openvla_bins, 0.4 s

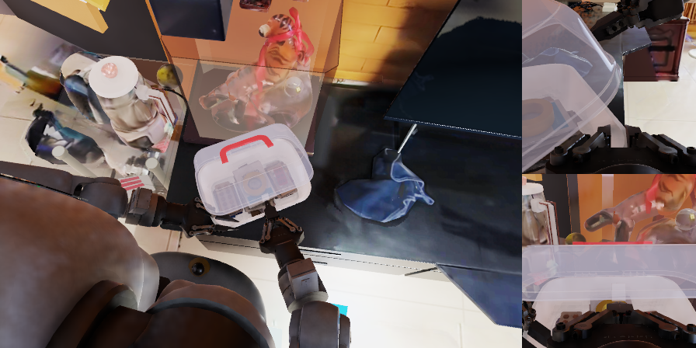R 12 65 766, -29 -65 70, 95 -30 11, 0. L -63 122 830, 91 22 35, -9 93 -36, 16. Camera 908, 0 -36 -93

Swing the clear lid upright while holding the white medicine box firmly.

124 125 114 128 128 128 0 125 132 126 128 133 140 0
